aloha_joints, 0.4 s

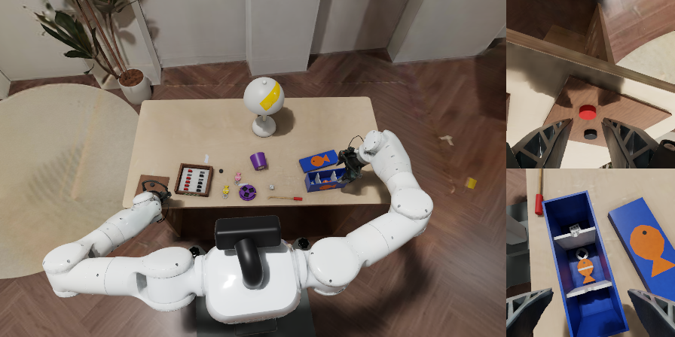R joints -7 -25 -15 -62 31 -2 68, 440 -391 101, 6 37 -93, 98 -18 -1, 79. L joints 50 -11 -12 -107 71 -7 -40, 415 389 34, 55 18 -81, -32 95 -1, 28. Camera -133 0 1251, 47 -3 -88, -6 -100 0
[0.874, -0.187, -0.207, -1.862, 1.247, -0.125, -0.703, 0.33, -0.129, -0.436, -0.266, -1.089, 0.543, -0.032, 1.194, 0.93]

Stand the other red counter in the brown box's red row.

[0.874, -0.187, -0.207, -1.862, 1.247, -0.125, -0.703, 0.32, -0.162, -0.525, -0.270, -0.948, 0.498, -0.285, 1.251, 0.92]
